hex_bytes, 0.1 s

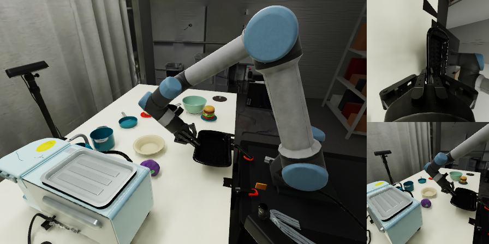R 57 506 670, 74 66 -14, 65 -75 -13, 10. Camera 608, 0 51 86, 100 0 0

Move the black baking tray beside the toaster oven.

800800800800800800FEF
